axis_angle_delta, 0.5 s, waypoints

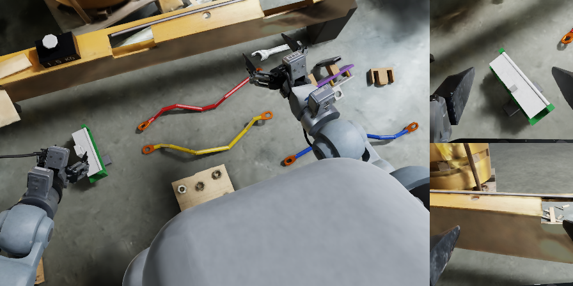R 417 -212 375, 95 14 -28, 14 -99 -1, 101. L 375 314 232, 61 -20 -77, -51 -84 -19, 75. Camera 101 23 1206, 16 -6 -98, -35 -94 0

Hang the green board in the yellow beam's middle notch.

left position: -2.1 -0.4 -11.8; rotation: -0.27 0.09 0.96 35.5; gripper: 7.6
